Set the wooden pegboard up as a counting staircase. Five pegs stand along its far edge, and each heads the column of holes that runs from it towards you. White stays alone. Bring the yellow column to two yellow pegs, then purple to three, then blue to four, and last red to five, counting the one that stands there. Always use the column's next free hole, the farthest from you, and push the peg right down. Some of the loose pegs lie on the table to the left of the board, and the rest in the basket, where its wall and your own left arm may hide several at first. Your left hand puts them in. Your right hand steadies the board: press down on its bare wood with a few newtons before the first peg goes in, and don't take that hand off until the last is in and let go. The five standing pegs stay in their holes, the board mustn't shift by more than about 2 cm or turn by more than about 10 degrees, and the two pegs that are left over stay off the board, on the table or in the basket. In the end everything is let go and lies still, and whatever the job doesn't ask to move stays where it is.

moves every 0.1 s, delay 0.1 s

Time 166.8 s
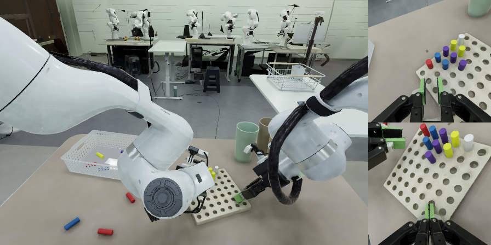C529 R542635370435576508553537576000e603506281 L501627381513566574593517468023e414510298

L465496484488499509500
L468498486488500508500
L476501489491501507500
L463497486487500508500
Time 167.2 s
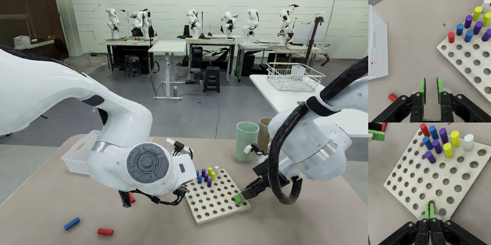C529 R542635370435576508553537576000e603506281 L485627374502580560590524465023e406506285

L474497488491501506500
L461500483485501508500
L450500481481502510500
L438501476476502511500
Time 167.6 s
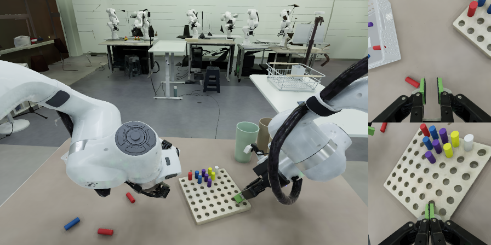C529 R542635370435576508553537576000e603506281 L469627369492589544587528459023e401505277

L441499478477503508500
L444503479477504507500
L443504481476504505500
L443504481476503504500
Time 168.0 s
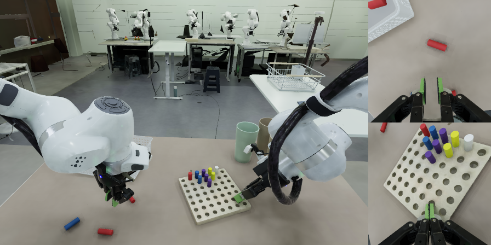C529 R542635370435576508553537576000e603506281 L443628361480597512581523446023e393505272

L452503484475503502500
L461503487475503501500
L475503493481503500500
L483503495486502500500
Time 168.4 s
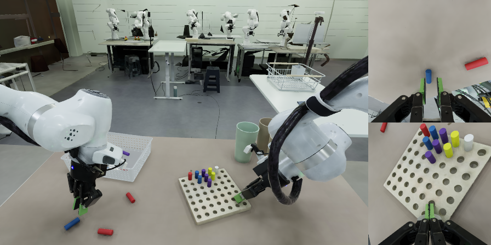C529 R542635370435576508553537576000e603506281 L423630354476595479578506438023e392505277

L494500496493501499500
L499499499
L502499500
L502500498
